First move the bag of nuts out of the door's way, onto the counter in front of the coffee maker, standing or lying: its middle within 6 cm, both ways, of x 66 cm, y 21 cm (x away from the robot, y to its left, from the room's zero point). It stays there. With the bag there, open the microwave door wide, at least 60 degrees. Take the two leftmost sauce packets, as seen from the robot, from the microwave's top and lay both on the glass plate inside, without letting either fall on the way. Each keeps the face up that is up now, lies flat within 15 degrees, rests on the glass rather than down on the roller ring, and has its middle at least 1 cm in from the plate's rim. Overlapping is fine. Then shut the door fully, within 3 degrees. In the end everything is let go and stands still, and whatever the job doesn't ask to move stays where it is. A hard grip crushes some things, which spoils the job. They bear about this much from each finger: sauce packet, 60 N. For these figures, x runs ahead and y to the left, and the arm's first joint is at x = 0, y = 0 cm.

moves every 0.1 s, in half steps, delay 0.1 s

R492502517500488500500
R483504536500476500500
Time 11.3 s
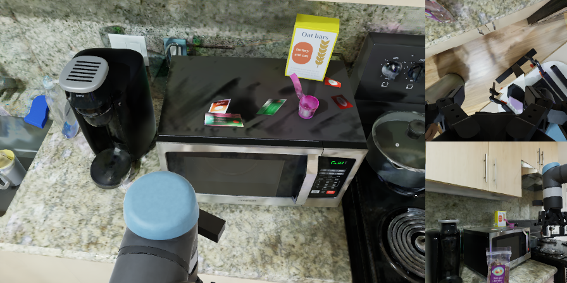C551 R486657291498600498589501455085

R470508568500452500494
R458512595501434499494
R447514618503418500490
R441518634503408500490
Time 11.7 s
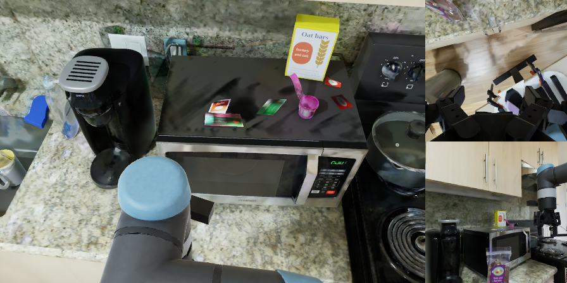C551 R483657299499600498597501474080

R437518641503402500491
R434520647503398500492
R433520648501398499491
R433520648501398499492
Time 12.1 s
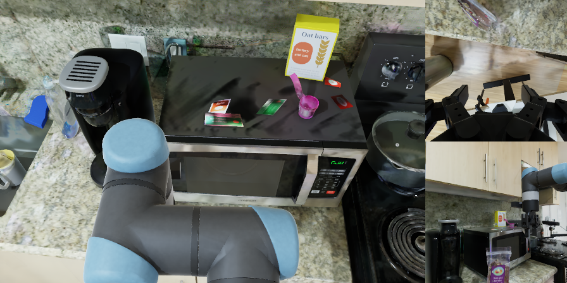C551 R476659317499600499599501515072

R434520647501398499491
R434520647501398499493
R439520632501408501493
R445518621500416500494
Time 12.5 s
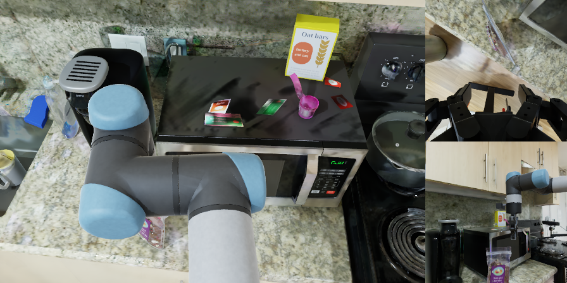C551 R469661332500600499587500550066

R455516595500432500500
R464514576500446500500
R475510550500464500500
R484508532500478500500
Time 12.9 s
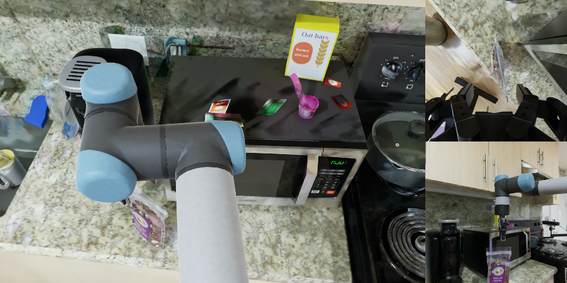C551 R463662346500600500566500575061

R491506516500488500500
R495504509
R497504503
R499502501
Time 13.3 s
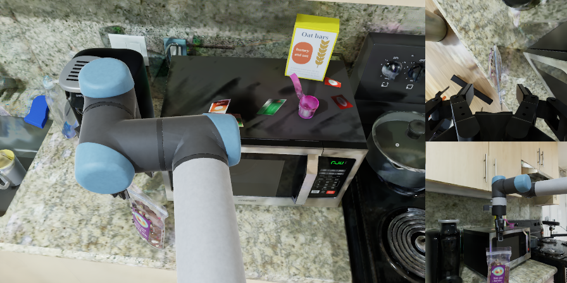C551 R462663348500600500563500578061

hold
hold
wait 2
R497528506500490500490
R498556511500480500490
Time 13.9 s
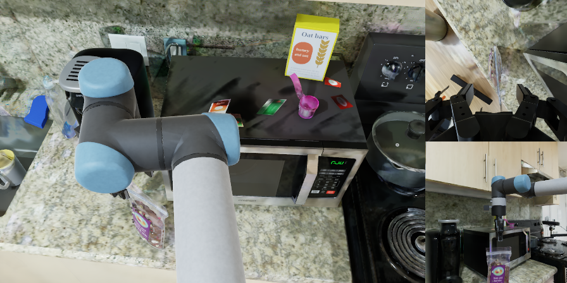C551 R462663348500600500562500579061

R496592513500478500479
R498620511500480500479
R499616507500486500482
R500606503500492500485
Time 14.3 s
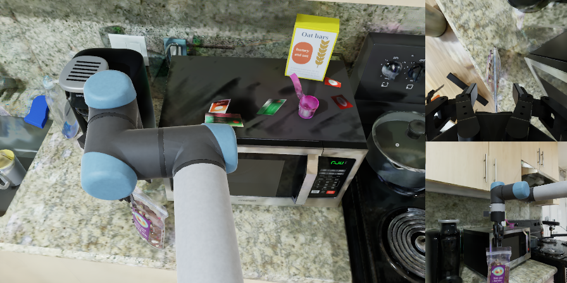C551 R461674350500600500555500584043

R500576500500496500460
R500550497500498500460
R500528497500500500463
R500516497499500499464
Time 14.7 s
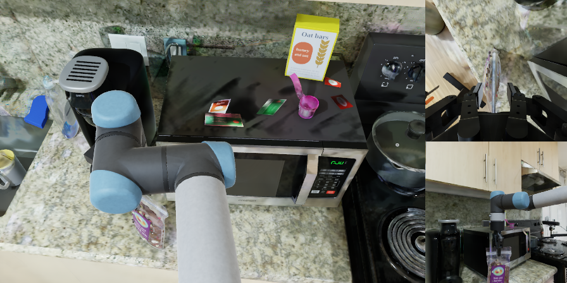C551 R461682350500600500553500585030

R500510497499500499476
R501508499499500499489
R501506499497500500492
R503506497499500501492
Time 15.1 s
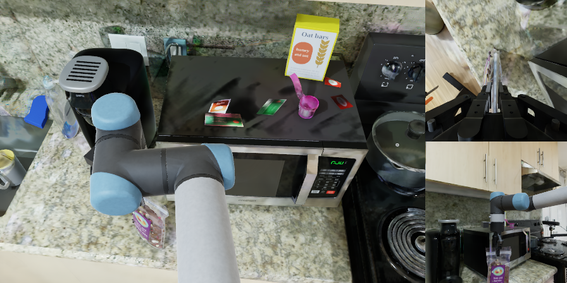C551 R461683350500600500553500585008

R503504497499500501492
R503504497
R501504499
R501502499
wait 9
R493480499
R485458502
R434456512
R385462524
R338474532
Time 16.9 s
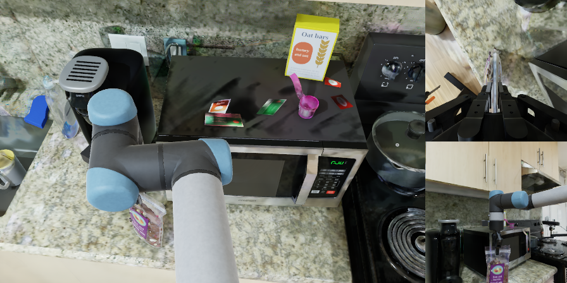C551 R457680351500600500553500585008

R309484538
R299490539
R298494538
R324506533
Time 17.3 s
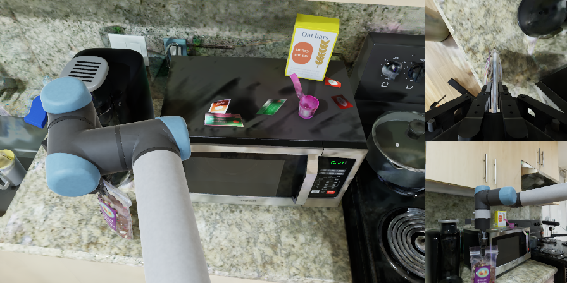C551 R435678355500600500553500585008

R351518528
R399530518
R437540512
R466532507
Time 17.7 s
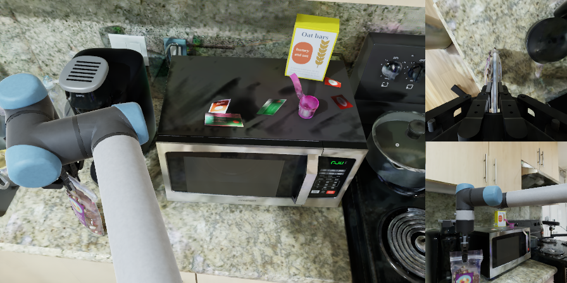C551 R418681358500600500553500585008

R483520503
R493510502
R496504502
hold
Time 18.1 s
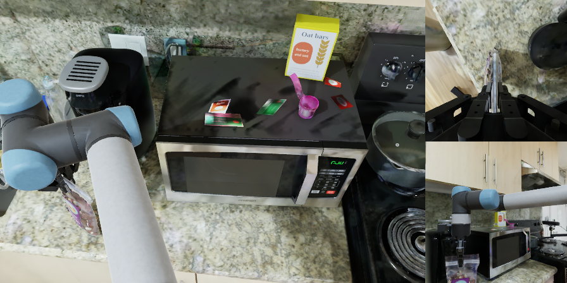C551 R416683359500600500553500585007

hold
R501502499499502499540
R501500499499502499540
R501500499499500499540
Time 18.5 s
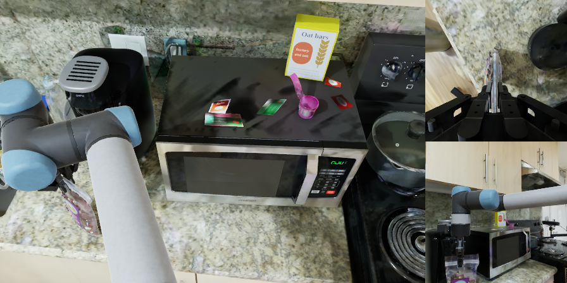C551 R416683359500600500553500585007

R501498499499500499540
R503470500500500500540
R503440500500500500529
R524398498500504500515
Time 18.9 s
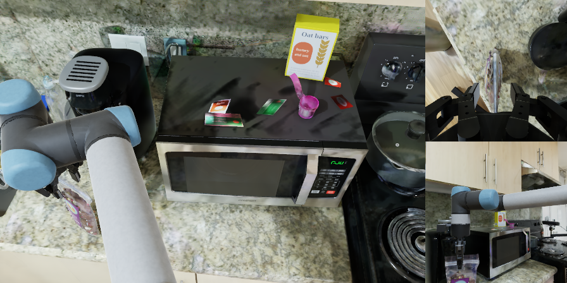C551 R416682359500600500554500584047

R544364494501510501512
R597376490504520501506
R644398484506532503500
R683428480506540503500
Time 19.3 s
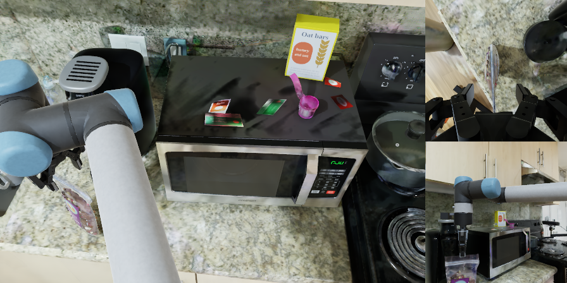C551 R422669358500600500558500582060

R707450474506544503500
R720462473506548503500
R725470472506548503500
R728472475507550504500
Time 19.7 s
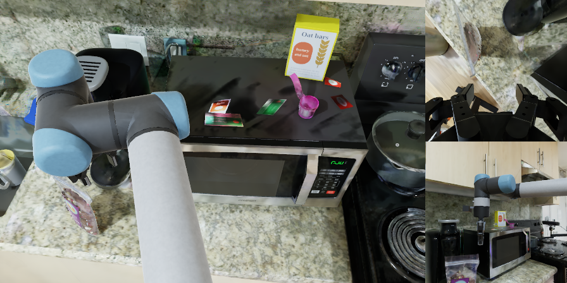C551 R447664356499600502572499570060

R730476476507550504500
R729476481507550504500
R729478484507550504500
R730480488509550503500
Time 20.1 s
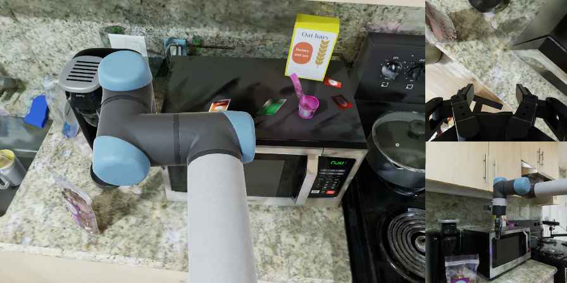C551 R471662354498600505583499556060

R730480491509550503500
R731482496507550501500
R731482499506550503500
R731484505506550503500
